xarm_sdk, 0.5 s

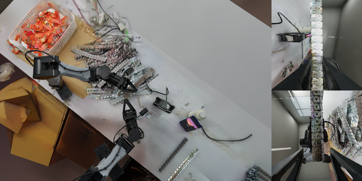R 275 -72 221, 35 94 -5, -8 -2 -100, 68. L 347 -40 212, 49 -87 -6, 6 -4 100, 30. Camera 251 -194 1323, 9 13 -99, 83 -56 0
right.set_servo_cartesian([275.2, -72.0, 220.8, -92.8, 3.6, -20.6])
right.set_gripper_position(588)
left.set_servo_cartesian([347.3, -40.2, 212.3, 93.6, 2.0, 29.3])
left.set_gripper_position(257)

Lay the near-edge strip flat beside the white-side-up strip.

right.set_servo_cartesian([284.2, -63.4, 226.9, -91.1, 0.9, -22.0])
right.set_gripper_position(593)
left.set_servo_cartesian([347.4, -40.5, 225.8, 90.9, 0.6, 28.0])
left.set_gripper_position(0)
